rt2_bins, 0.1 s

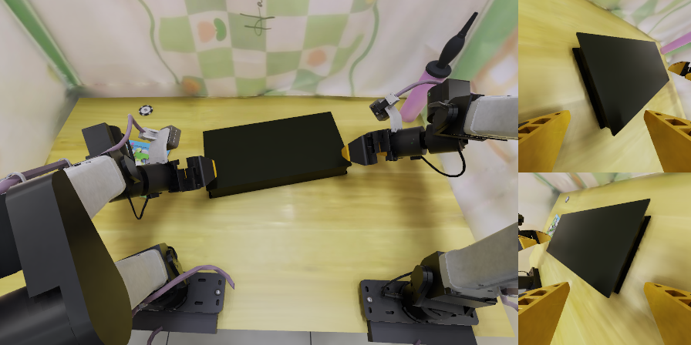R 305 -147 79, 27 73 -63, 54 -66 -53, 94. L 239 213 70, 54 -55 -63, -18 -81 56, 93. Camera -57 53 576, 51 3 -86, 4 -100 -1

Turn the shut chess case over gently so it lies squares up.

0 128 129 126 130 127 130 0 128 127 127 127 127 128 0
